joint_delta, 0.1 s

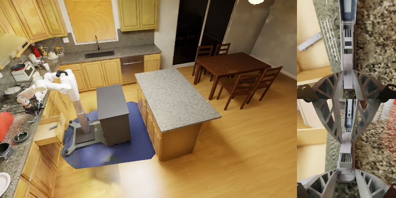R joints -3 -79 -25 -77 84 3 13, 442 259 7, 12 86 -50, 99 -14 -1, 27. L joints 134 62 -102 -85 127 2 58, 448 295 49, 0 1 -100, 98 -19 0, 11. Camera -608 2021 1444, -22 -74 -64, -96 28 0

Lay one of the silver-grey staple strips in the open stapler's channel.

R501501499499500503497473 L504498499505498503500493
